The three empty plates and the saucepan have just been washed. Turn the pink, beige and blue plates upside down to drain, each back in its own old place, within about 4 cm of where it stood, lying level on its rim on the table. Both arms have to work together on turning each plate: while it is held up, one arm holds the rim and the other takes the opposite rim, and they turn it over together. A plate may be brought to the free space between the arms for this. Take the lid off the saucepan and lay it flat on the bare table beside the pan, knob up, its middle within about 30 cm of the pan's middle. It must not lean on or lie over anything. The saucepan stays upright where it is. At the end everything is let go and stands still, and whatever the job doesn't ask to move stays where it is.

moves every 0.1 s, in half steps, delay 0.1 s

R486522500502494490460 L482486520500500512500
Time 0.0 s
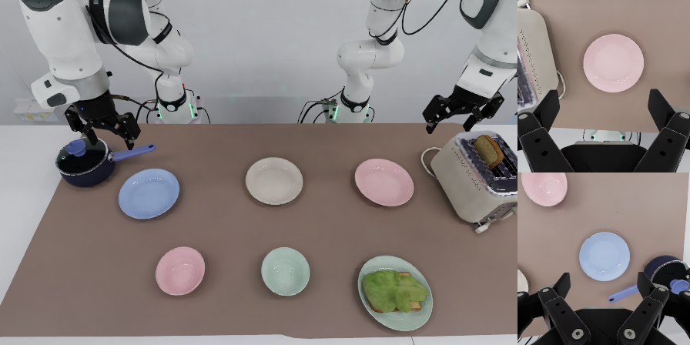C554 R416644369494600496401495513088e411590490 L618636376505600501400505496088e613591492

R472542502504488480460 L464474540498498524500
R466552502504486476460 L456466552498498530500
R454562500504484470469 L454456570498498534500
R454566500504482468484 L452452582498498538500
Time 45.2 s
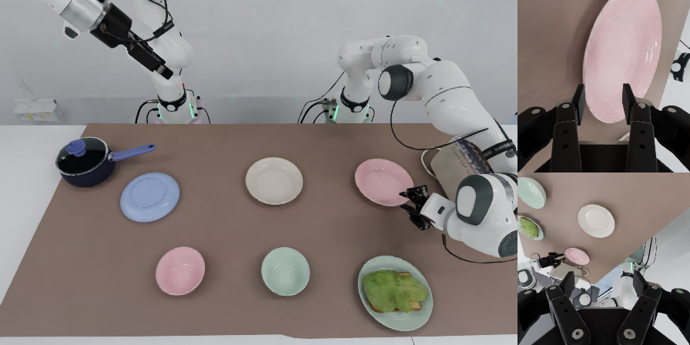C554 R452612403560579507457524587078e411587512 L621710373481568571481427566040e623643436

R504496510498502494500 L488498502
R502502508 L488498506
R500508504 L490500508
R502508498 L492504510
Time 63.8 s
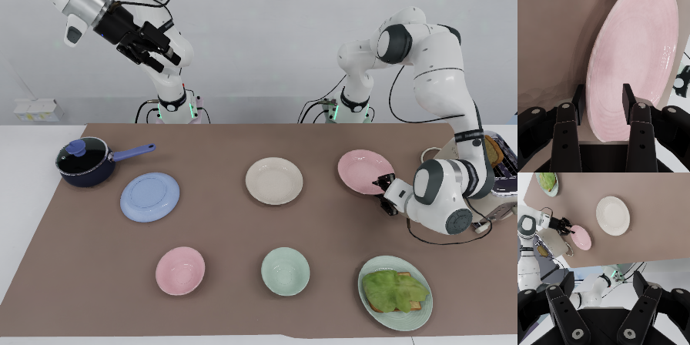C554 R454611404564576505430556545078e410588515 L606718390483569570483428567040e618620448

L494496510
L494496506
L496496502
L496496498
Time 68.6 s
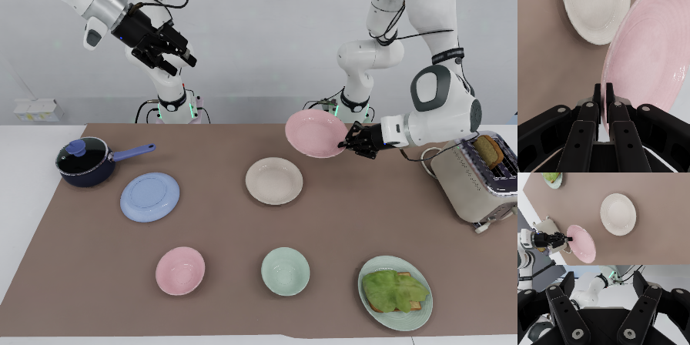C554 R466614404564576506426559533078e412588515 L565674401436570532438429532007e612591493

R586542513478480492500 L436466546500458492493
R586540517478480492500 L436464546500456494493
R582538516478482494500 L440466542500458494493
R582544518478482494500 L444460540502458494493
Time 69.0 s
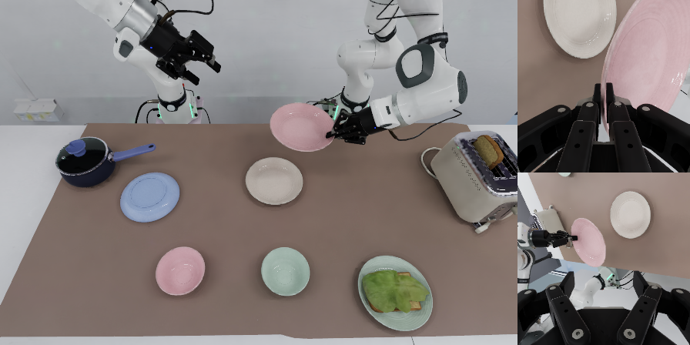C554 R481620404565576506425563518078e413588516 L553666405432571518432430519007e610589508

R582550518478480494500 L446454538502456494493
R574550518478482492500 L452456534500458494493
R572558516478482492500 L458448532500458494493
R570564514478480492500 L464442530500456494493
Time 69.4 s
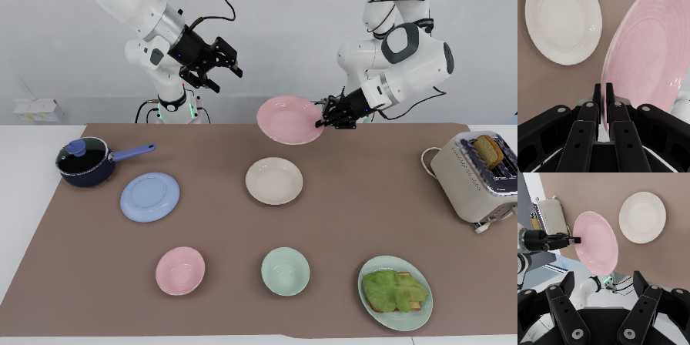C554 R491625405566575506425566506078e414588516 L546658408431572507429430508007e609589519

R564564514480480494500 L470444526500458494493
R544548512484486494500 L476436522500468496493
R526530506490494496500 L480436520500478496493
R510516502494498496500 L486440514502486498493
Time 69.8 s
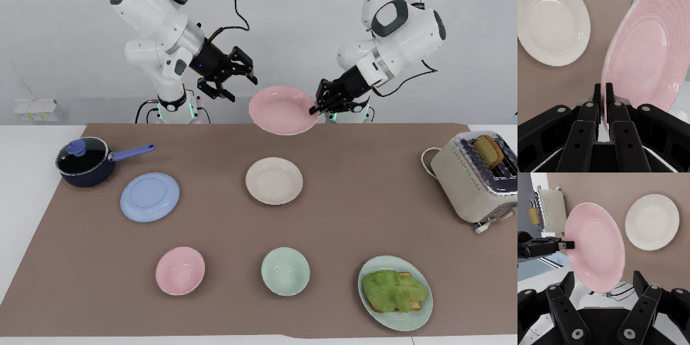C554 R499632407566575506426567496078e414588516 L541647410431573497427431498007e608590529

R504510502496498496500 L490458508502490498493
R504508502496498496500 L490462506504494498493
R504508502 L492468506504496496493
R504508502 L494468506504496496493
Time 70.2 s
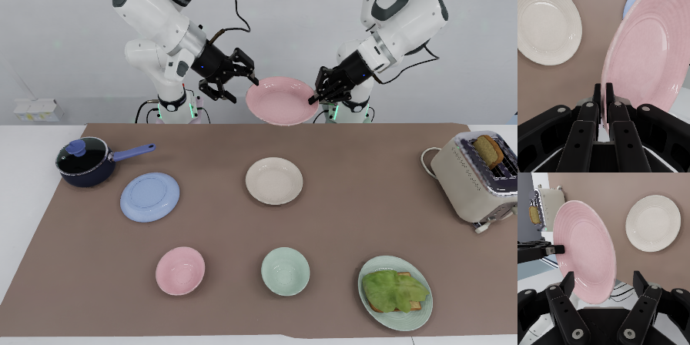C554 R499633407567574506426567495078e414588516 L540640410431572495428431497007e608591531

R502506504 L496472506504496496493
R500502504 L498478506504496494493
R498498504 L500482506504496494493
R498496504 L502484504504496494493
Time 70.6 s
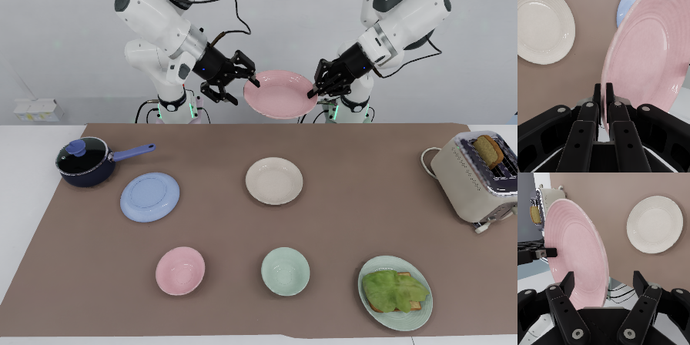C554 R499634407568573506427568494078e414588516 L538635410430571494429430497007e608591531

R498496504 L504486504504496494493
R498496504 L504488504504496492493
R498496504 L506494504506496492493
R498496504 L508498504506496492493
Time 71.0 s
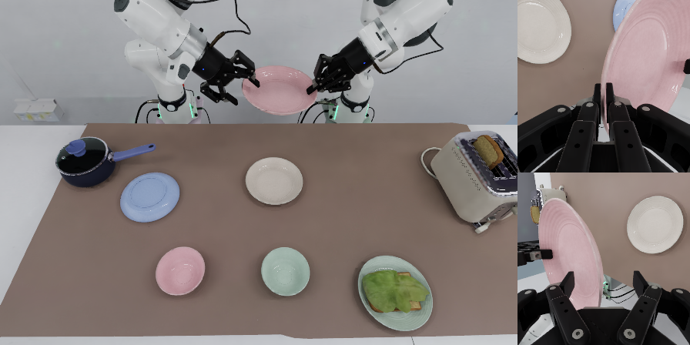C554 R499634407568573506427568494078e414588517 L538632411430571494429429497007e608591531

R498498504 L510504502506496492493
L510508500504494492493
L510510500504494492493
L512510500504494492493
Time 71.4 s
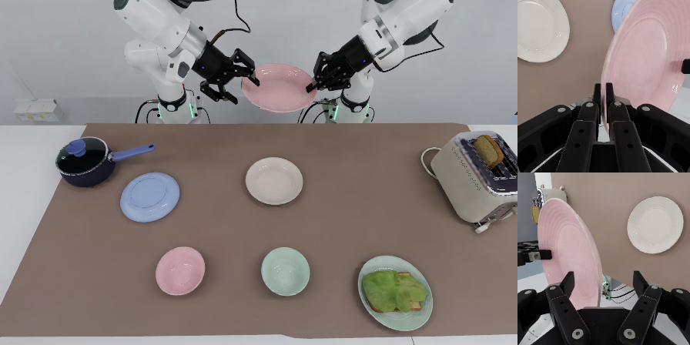C554 R499633407568573505427568494078e414588517 L537632411430571495429430497007e608591531

L510508500504496492493
L506504500502498494493
hold
hold
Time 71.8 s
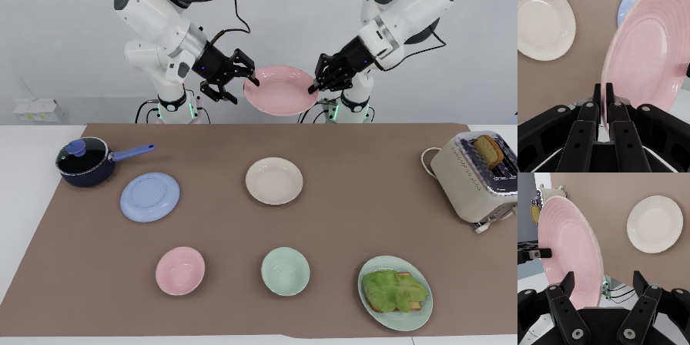C554 R499633407568573505427568494078e414588517 L539633411432573495427432494007e608591531

hold
hold
hold
hold
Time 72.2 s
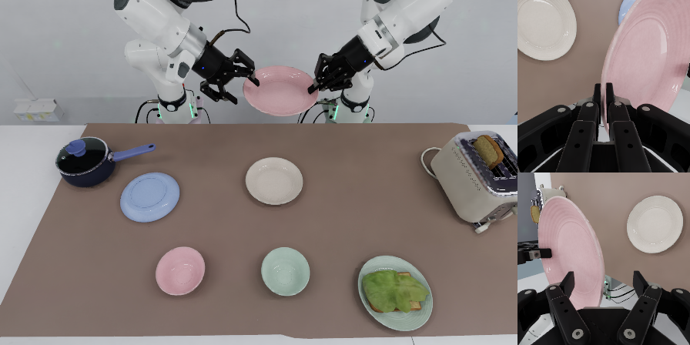C554 R499633407568573505427568494078e414588517 L539633411432574495427432494007e607591531

hold
R500500498500502500460
R500500498500502500460
R500500498500502500460
R500500498500502500460
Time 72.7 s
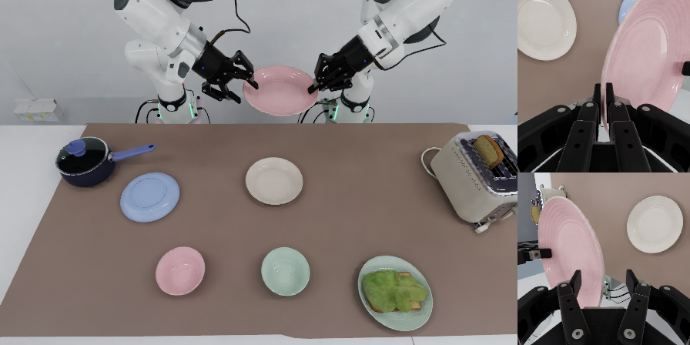C554 R499633407568573505427568494047e414588517 L539633411432574495427432494007e607591531

R500500500500502500460
R500500500500500500463
R500500500500500500473
R500500500500500500488
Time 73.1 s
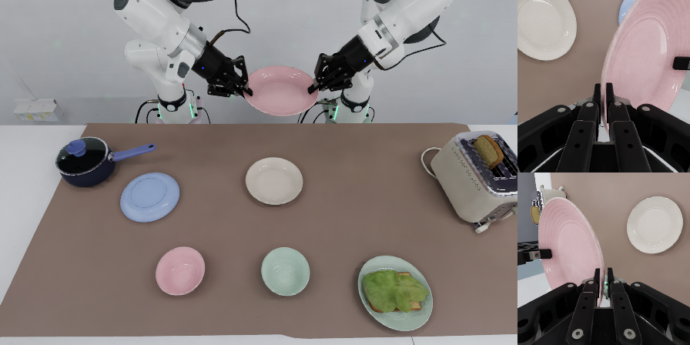C554 R499633407568573505427568494007e414588517 L539633411433574495427432494007e607591531

R498502500500500502493
R498502500500500502493
R498502500500500502493
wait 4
R498502502516500502493 L500500502516500502493
R498502506534500504493 L500500504532500502493
R498500504546500504493 L500498504546500504493
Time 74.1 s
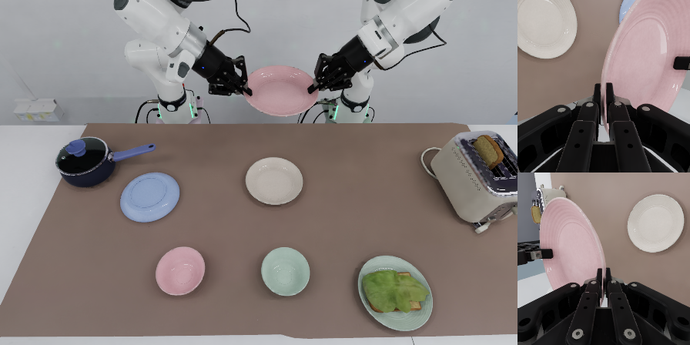C554 R499633409568573508427568498007e414588516 L539633413432574499427433491007e607591529

R498498494554498504493 L500496496552498504493
R500498482556496504493 L502496488556498504493
R502500478558494502493 L504496484556496504493
R502500476560494502493 L504494484556496504493
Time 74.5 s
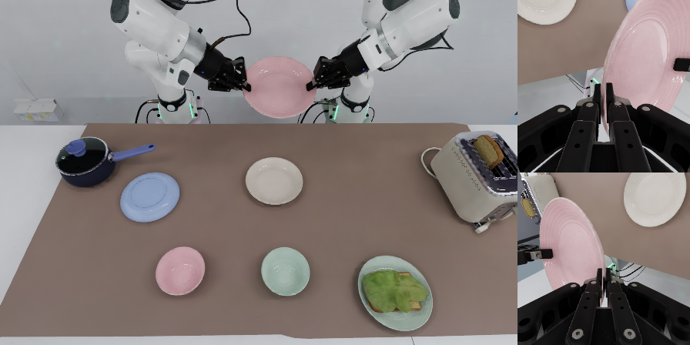C554 R499633412566571526425564516007e415588508 L538633415431570519428436474007e608589519

R502498478560494502493 L504492486556496504493
R500494482560494502493 L502490488558496506493
R498492484560496502493 L500488488558498508493
R498490484560496502493 L500488490558498508493
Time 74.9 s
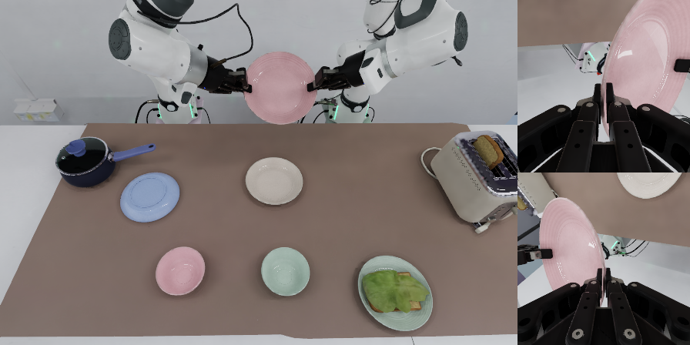C554 R499633413565561545424556534007e416590495 L539633416431562537428446457007e609589506

R498490484560496502493 L498488488556496508493
R496490484560494502493 L498486488556496508493
R496490484560494500493 L498486490558496506493
R496490484560494500493 L498486490558496506493
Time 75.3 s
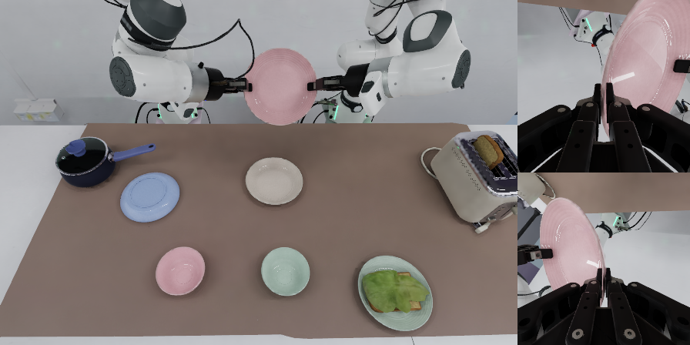C554 R499632414564548560423542549007e416593484 L539632416429547553429458443007e610590495

R496490484560494500493 L498486488558496506493
R496490484558494500493 L498486488558496508493
R494490484558494500493 L496486488558498508493
R494492486558494500493 L496486488558498508493
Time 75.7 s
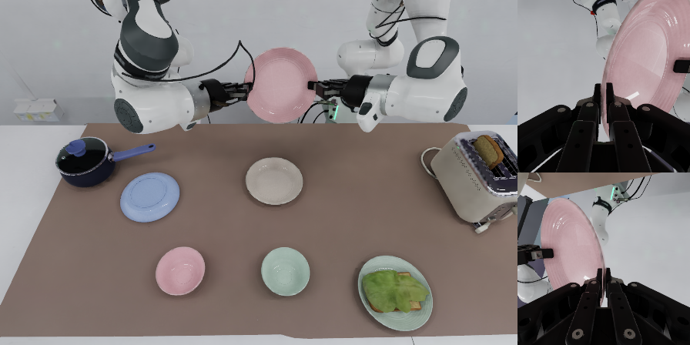C554 R499631414564530571423526559007e416597475 L539631417428530563430475433007e611593486

R494492486560494500493 L496486488558498506493
R494492486560494500493 L498486486558496506493
R496492486560494500493 L498486486558496506493
R496492486560494500493 L498488488560496506493
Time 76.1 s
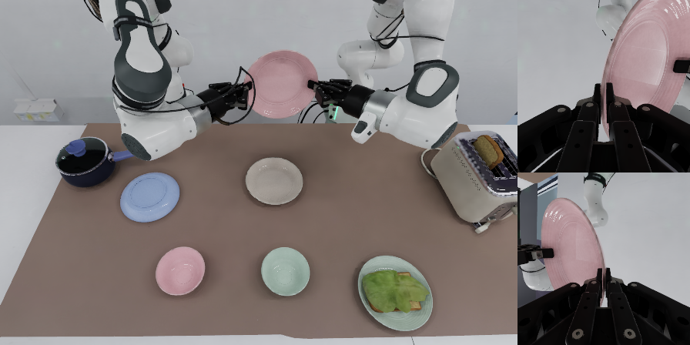C554 R499629413564510576423507564007e416600468 L539629416428510569431493428007e612596479

R494494490560494500493 L498490490560496508493
R494496492560494500494 L496492492560496508493
R494496494562494498494 L496492494562496506493
R494496496562494498494 L496492496562496506493
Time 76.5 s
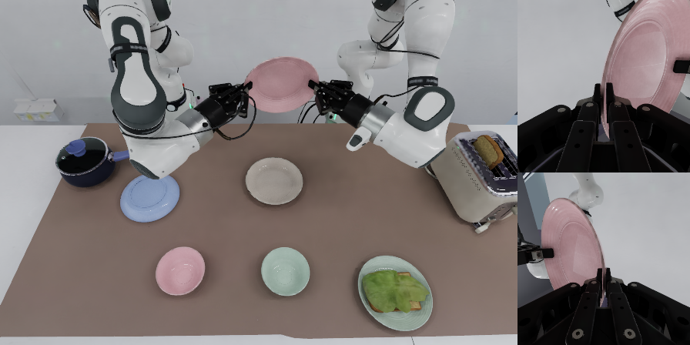C554 R499628412564490576424487563007e416603464 L539628415428489569430511429007e613598475

R494496496562496498494 L498492496562496506493
R494496496562496498494 L498492496562494506493
R494494496562496498494 L496492494562494506493
R494494494562496498494 L496492494562494506493
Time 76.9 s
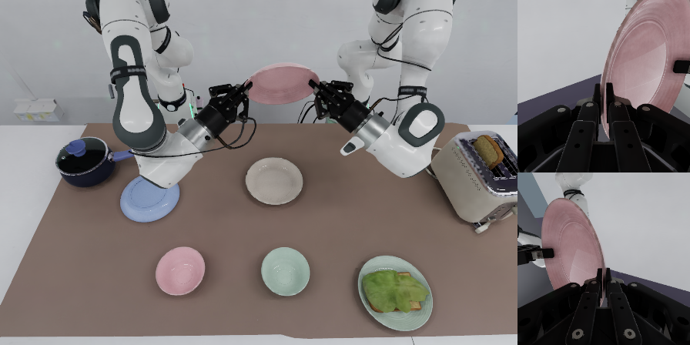C554 R500626412565470570424469557007e415604463 L539626415429470563430530435007e613599473

R494494494562496498494 L496494492562494506493
R494496494562496498494 L496494492562494506493
R494494496560498498494 L496494492562494506493
R492494498560498498494 L496494494562494506493
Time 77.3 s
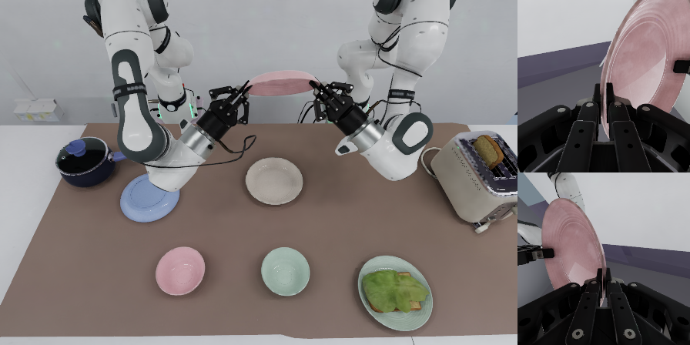C554 R500626410566450557425451544007e414603464 L539625413429450550429547448007e613599473

R492490500560498498494 L496494498562494506493
R494488502560498498494 L496492500562494504493
R494486504558498500494 L498492502562494504493
R496486504558500500493 L498492502562494502493
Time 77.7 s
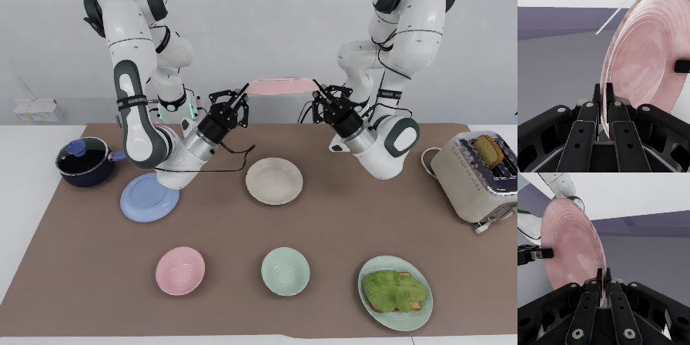C554 R499626409565438543425441529007e414602466 L539625411431437536428557461007e613598475

R496488504558500502493 L500494502562492502493
R496490504558500502493 L498496502562492500493
R496492502558500504493 L498498502562492500493
R496494502558500504494 L498500502562492498493
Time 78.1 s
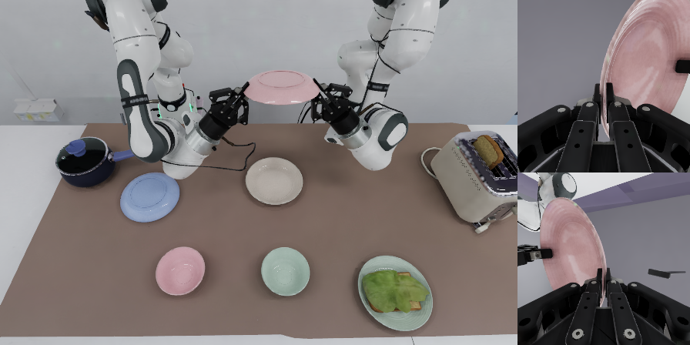C554 R499625408566429523426434511007e414598472 L539624410433428517426564479007e612595481

R498494502558500504493 L500502502562494498493
R498496504540500502493 L500502506544494498493
R498496508524500502493 L500504508528494496493
R498496506512500502493 L500506506516494496493
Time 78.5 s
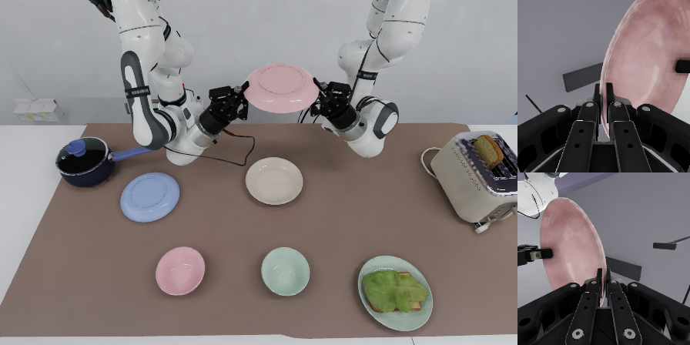C554 R499624408568427507427432497007e415595479 L539623410433425501425566493007e610592488

R498496498508500500493 L500506500512494496493
R498494494 L500506496510492498493
R498494492 L500506496510492498493
R498492496 L500504498508492498493
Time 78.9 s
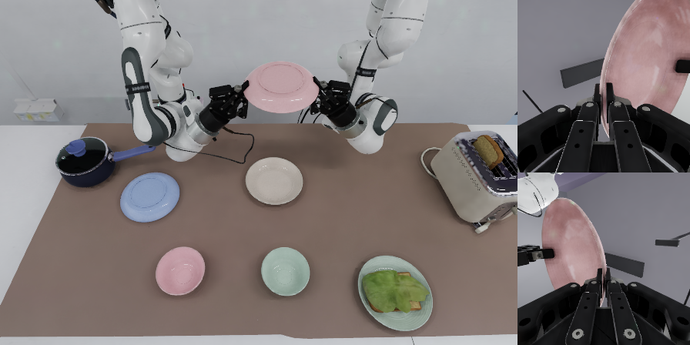C554 R499625408568427505428431494007e415594481 L539624410433426498426567495007e610591492

R498492498 L498504500504494496493
R498492500
R496494500 L498504502
R496494500 L498504500
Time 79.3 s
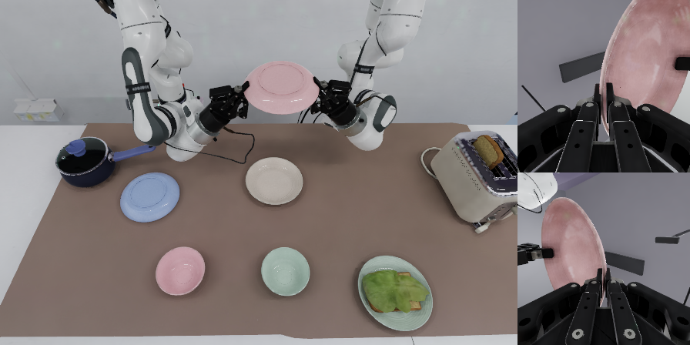C554 R499625408568427505427432494007e415594481 L539623410433426495427568494007e609591494

R496494500 L498506500
R496494500 L498506500
R496494500 L498506500
R496494500 L500508500500502500533
R496494500 L504512500500502500533
